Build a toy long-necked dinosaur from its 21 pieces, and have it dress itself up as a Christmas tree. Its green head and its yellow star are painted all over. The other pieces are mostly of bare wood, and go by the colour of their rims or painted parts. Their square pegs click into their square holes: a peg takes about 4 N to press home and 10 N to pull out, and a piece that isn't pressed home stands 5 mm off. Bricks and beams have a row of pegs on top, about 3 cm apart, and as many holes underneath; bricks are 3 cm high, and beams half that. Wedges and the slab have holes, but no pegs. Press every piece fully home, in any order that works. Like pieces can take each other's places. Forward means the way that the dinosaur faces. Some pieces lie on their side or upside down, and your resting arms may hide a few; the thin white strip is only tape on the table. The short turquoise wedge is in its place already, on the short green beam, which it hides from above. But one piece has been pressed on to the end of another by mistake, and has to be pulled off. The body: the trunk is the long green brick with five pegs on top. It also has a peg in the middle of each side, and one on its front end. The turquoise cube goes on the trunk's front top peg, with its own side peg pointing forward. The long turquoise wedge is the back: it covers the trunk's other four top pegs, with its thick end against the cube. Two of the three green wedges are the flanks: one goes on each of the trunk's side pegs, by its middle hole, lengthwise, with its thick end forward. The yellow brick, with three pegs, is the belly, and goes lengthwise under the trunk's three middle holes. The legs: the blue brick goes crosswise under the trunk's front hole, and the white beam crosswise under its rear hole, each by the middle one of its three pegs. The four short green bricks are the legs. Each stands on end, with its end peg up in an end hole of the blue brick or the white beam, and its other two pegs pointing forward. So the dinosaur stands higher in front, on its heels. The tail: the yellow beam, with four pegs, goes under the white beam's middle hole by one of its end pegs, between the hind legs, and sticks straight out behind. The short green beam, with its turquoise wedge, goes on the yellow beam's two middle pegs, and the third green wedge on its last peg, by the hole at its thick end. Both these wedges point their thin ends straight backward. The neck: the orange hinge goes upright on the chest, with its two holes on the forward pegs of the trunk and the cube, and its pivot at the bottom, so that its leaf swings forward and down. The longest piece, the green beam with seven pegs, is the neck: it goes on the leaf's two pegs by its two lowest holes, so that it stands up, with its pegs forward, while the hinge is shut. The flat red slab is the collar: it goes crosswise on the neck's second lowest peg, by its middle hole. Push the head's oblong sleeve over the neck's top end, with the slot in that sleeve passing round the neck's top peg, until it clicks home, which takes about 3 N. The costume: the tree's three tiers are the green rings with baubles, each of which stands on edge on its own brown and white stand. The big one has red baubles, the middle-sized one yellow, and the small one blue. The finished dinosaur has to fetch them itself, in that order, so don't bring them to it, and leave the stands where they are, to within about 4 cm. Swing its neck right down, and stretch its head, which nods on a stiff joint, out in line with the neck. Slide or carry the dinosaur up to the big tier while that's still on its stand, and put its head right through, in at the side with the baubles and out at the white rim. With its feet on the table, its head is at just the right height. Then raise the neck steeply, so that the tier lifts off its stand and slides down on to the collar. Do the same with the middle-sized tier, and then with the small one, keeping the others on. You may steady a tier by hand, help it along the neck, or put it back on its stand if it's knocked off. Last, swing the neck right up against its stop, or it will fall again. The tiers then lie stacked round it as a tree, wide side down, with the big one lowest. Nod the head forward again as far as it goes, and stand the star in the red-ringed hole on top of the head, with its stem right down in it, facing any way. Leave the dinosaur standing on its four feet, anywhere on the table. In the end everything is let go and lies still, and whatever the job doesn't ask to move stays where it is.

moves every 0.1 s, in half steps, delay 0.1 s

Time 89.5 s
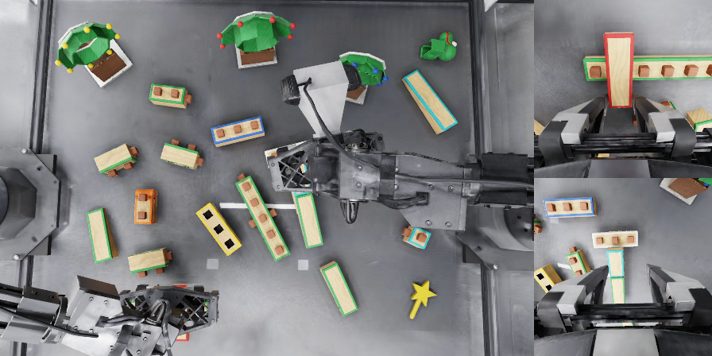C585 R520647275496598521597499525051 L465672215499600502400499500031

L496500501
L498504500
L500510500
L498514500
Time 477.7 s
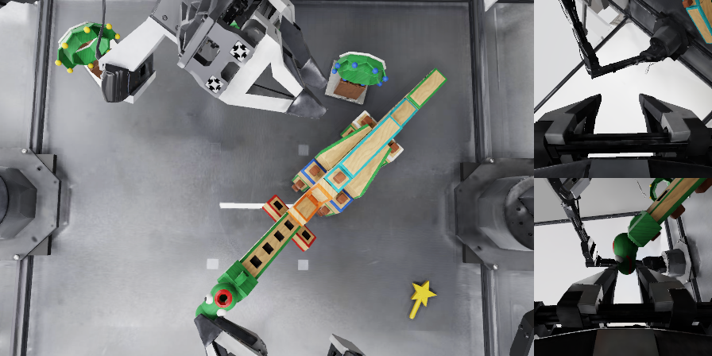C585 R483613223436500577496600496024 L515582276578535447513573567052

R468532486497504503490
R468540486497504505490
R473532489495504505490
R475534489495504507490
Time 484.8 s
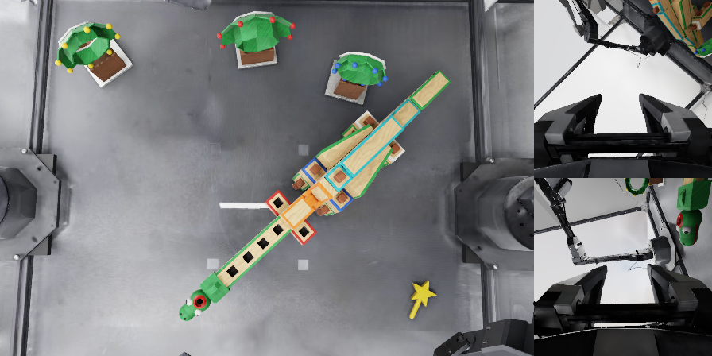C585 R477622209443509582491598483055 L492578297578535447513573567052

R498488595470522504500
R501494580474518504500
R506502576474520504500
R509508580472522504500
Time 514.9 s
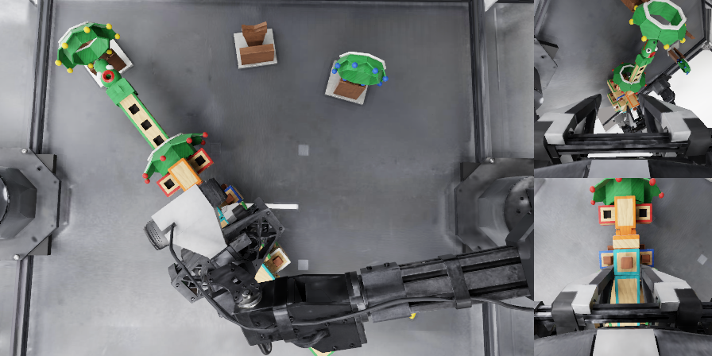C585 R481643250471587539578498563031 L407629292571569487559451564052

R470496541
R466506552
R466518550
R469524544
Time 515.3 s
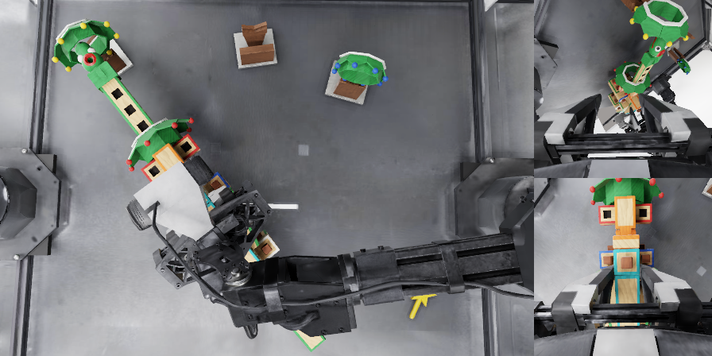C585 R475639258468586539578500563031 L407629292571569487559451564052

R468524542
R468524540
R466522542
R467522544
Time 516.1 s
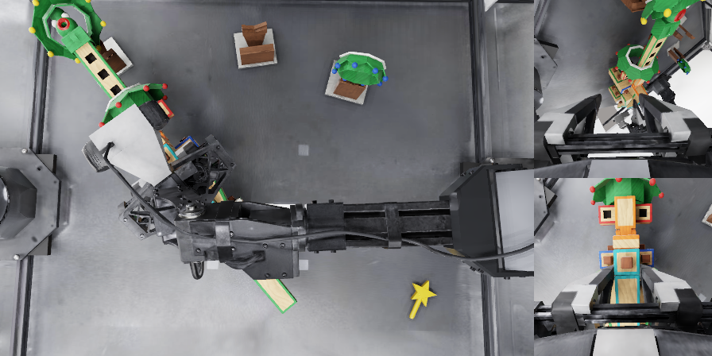C585 R465639271469586539578500563031 L407629292571569487559451564052

R476512532505502503490
R484506522512502508490
R490498510517500513490
R498492500519500512490
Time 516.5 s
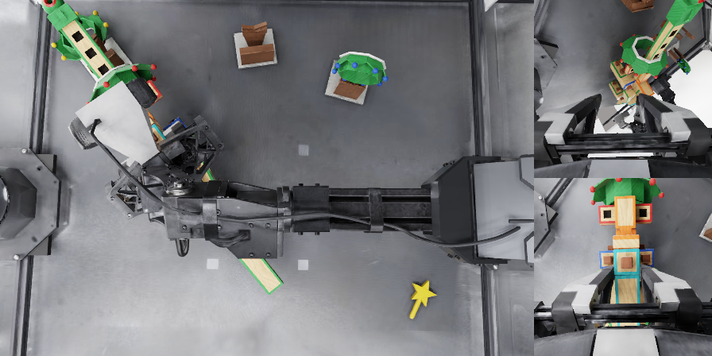C585 R461640278466583544579499562031 L407629292571569487559451564052

R502472491522500516490
R502442491523498522490
R503412487526498527490
R507400492529498529490
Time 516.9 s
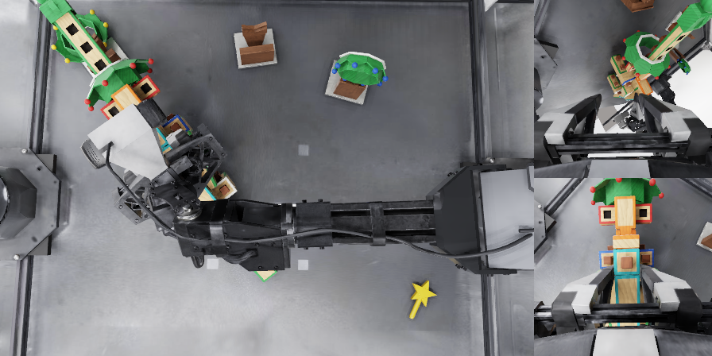C585 R461638277460574555579497561031 L407629292571569487559451564052

R510396492531498528490
R513404485530498526490
R518416480532498524490
R521418473532498524490
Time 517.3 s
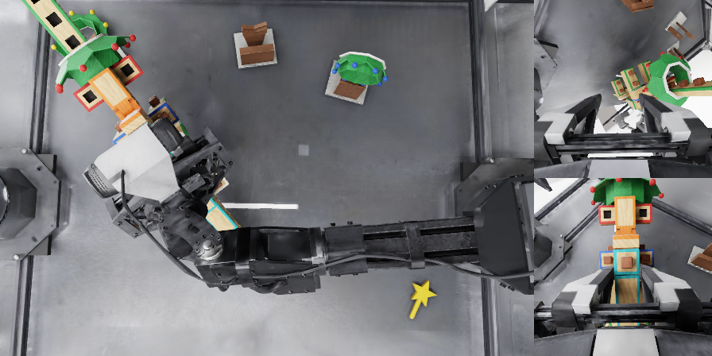C585 R462623275450557566579499561031 L407629292571569487559451564052

R526420468532498524490
R531420463532498524490
R523444473522498516490
R513468487514498509490
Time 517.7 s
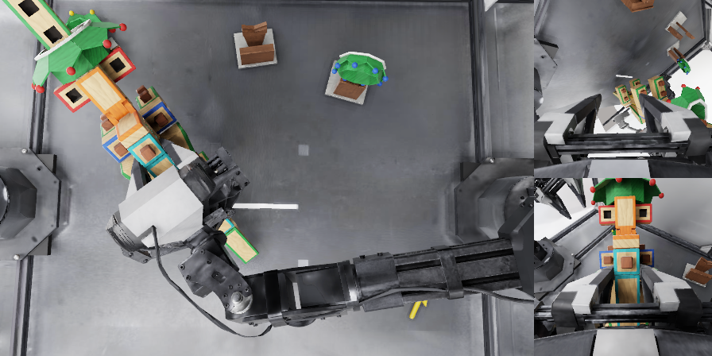C585 R466612269443540572579500562031 L407629292571569487559451564052

R508486500507500503490
R508490507
R506488507
R505488505
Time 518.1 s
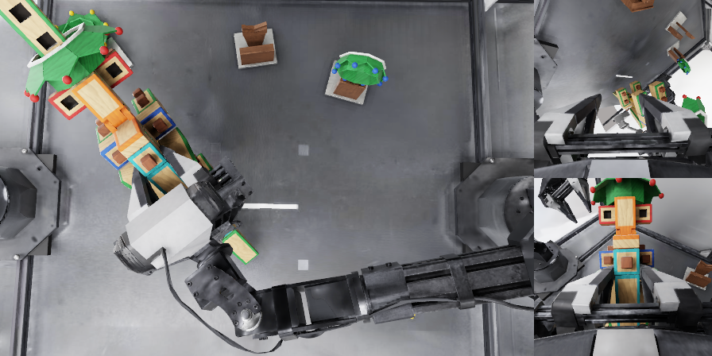C585 R466611268443538572578500562031 L407629292571569487559451564052

R506492507
R505496505
hold
hold
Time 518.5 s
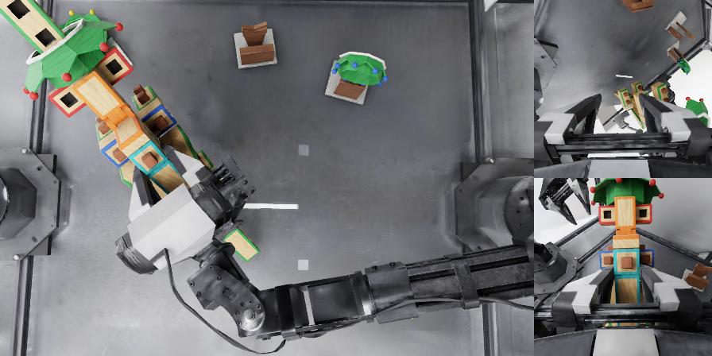C585 R467610269443537573578499562031 L407629292571569487559451564052

hold
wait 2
R519496492 L498500498511514502490
R539494481 L496500499519526504490
R551492472 L494498499526534507494
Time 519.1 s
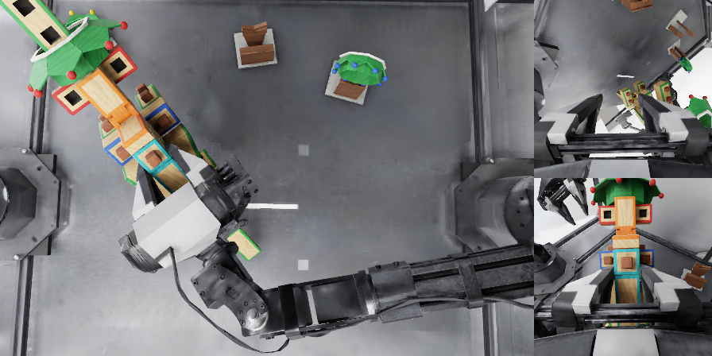C585 R470610269444537574579499561031 L407629292570570487563448557043

R553492460 L494494501528538506500
R553496454 L492494502528538506500
R552500456 L492494502528538506500
R553500460 L493492504526540507500
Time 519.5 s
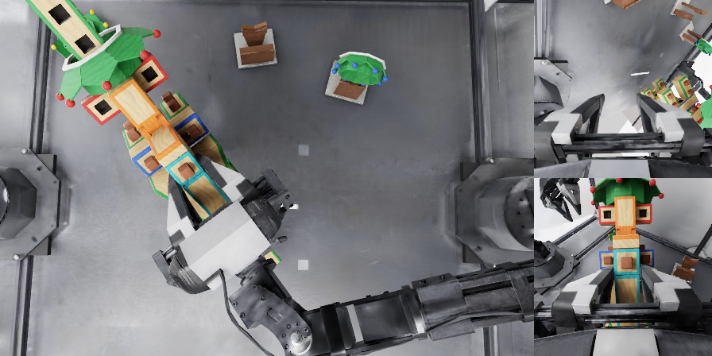C585 R480607264443537573579500561031 L405629291565574483575442533043

R553500462 L493492504528540506500
R553502462 L491492504528540506500
R553504464 L491492504526540505500
R553506462 L491490506526540505500
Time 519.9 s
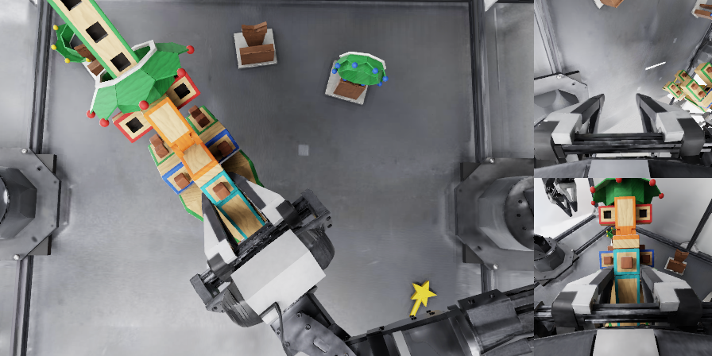C585 R490605258443536573579501561031 L404629291558579480581441504043

R553508462 L491490506526540505500
R553508462 L493492506526542505500
R553510464 L493492506526542505500
R551512462 L493490508524542505500
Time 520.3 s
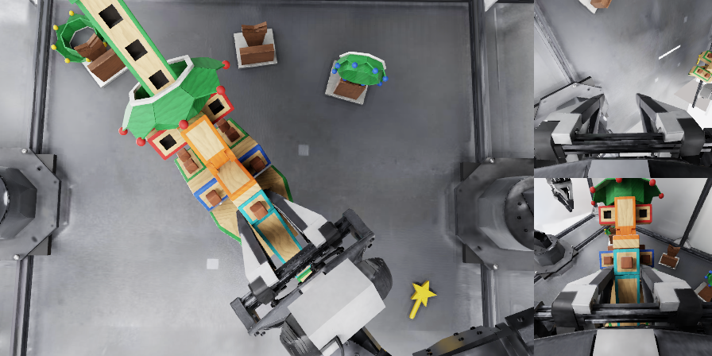C585 R499602253442536573579501562031 L402628291552583478579444476043

R551514462 L492490508523542503500
R551516462 L492488508523542503500
R553516460 L492488508523542503500
R553516462 L492488508523542503500
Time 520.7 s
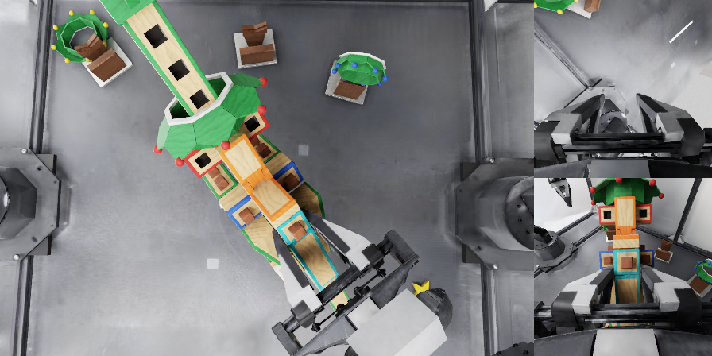C585 R508601249442536573579502562031 L400628291546586477572449452043

R553518462501498494490 L492488510521542504500
R531518473501500494490 L492490512521542504500
R513520483503500493490 L495490515521544504500
R499524488505500493490 L494492520521544504500
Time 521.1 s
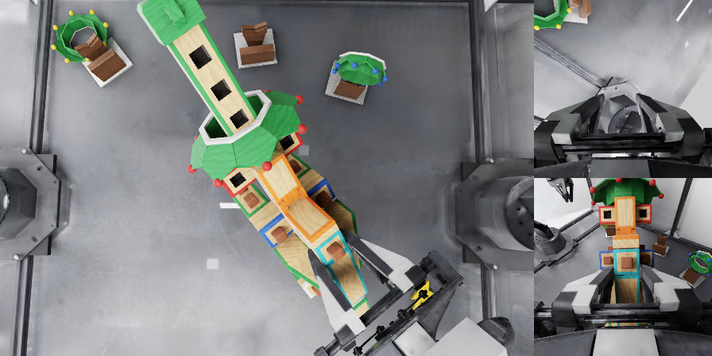C585 R516599244441537572578503562031 L398627292538589477554458428043

R496524491505500493490 L497492523521544504500
R496524493505500493490 L496496529521542504500
R494524491505500493490 L499498533519542504500
R496522491505500493490 L500500539519544504500
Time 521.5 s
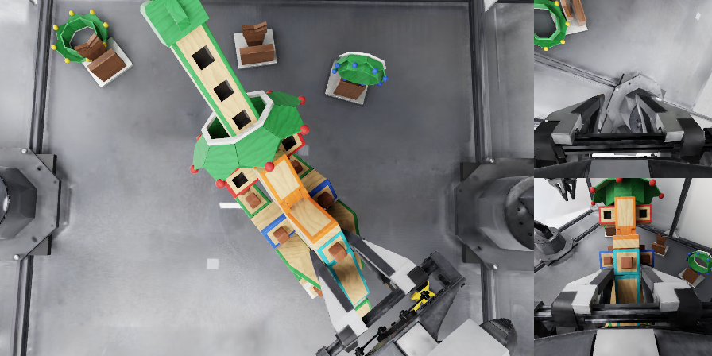C585 R516600244442537573579503562031 L397627296531592477533467412043

R494520491505500495490 L503502542521546502500
R496514493 L507506543519544502500
R497508495 L508508547519542502500
R500504498 L511508549519544502500
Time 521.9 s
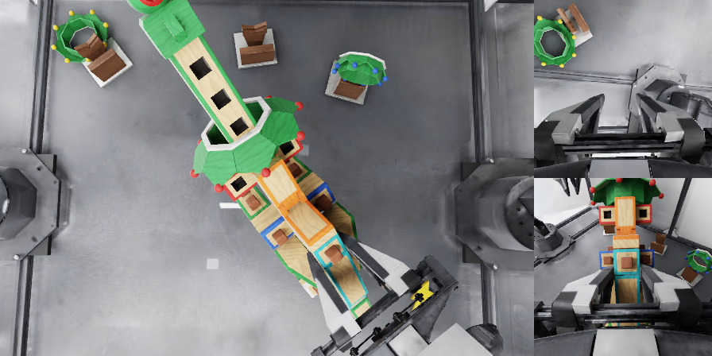C585 R516602243443537573579500562031 L397629302525594478511474404043

R498502500 L511510551519544502500
L515510552517544502500
L517512550517544502500
L519510549517546502500
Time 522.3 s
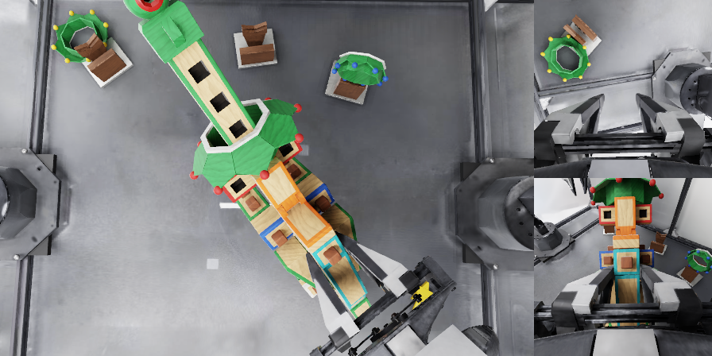C585 R516603243443537573579499562031 L399632311519596480481483403043

L521512549517544502500
L523512548517544502500
L523510550519544502500
L525510548517546502500
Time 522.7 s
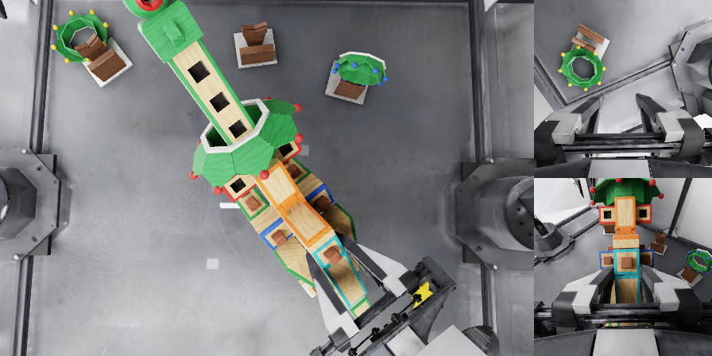C585 R516603243443537573579500562031 L402636318513598483458490410043

L527512549517546502500
L529512547515544503500
L531512547515544503500
L532512544515546503500
